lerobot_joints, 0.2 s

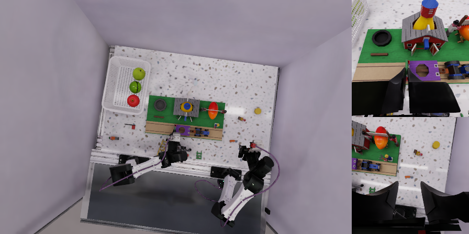R joints -27 47 62 -61 -27 -25, 207 -336 238, 75 12 -66, 15 -99 0, 53. L joints -69 84 40 -7 -61 -47, 234 65 98, 93 2 -37, 2 -100 -1, 5. Camera 274 52 1429, 4 1 -100, 13 -99 -1
{"right_j1.pos": -27.0, "right_j2.pos": 47.5, "right_j3.pos": 61.9, "right_j4.pos": -61.3, "right_j5.pos": -26.7, "right_j6.pos": -24.9, "right_grip.pos": 62, "left_j1.pos": -69.4, "left_j2.pos": 84.1, "left_j3.pos": 40.3, "left_j4.pos": -7.2, "left_j5.pos": -61.0, "left_j6.pos": -47.0, "left_grip.pos": 6}

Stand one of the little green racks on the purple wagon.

{"right_j1.pos": -27.0, "right_j2.pos": 47.5, "right_j3.pos": 61.9, "right_j4.pos": -61.3, "right_j5.pos": -26.7, "right_j6.pos": -24.9, "right_grip.pos": 62, "left_j1.pos": -69.5, "left_j2.pos": 84.4, "left_j3.pos": 40.0, "left_j4.pos": -6.8, "left_j5.pos": -61.0, "left_j6.pos": -47.3, "left_grip.pos": 0}
